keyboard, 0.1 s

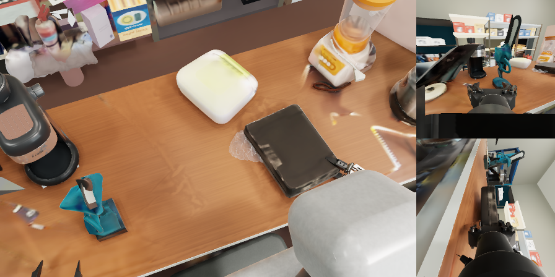R 337 1111 434, -80 11 59, -8 -99 7, 59. L -357 1049 152, 0 29 96, 100 1 0, 89. Camera 1172, 0 91 42, 100 0 0

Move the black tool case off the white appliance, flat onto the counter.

R> x40
